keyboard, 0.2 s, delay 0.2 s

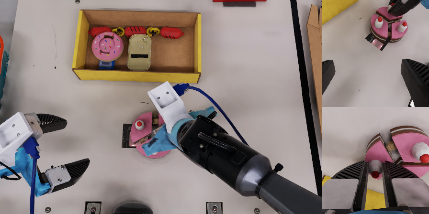R 20 643 136, -17 94 31, -86 1 -50, 20. L -191 585 84, 68 67 31, 56 -19 -81, 95. Camera 834, -1 96 27, 100 1 0

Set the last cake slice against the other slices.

R> x20
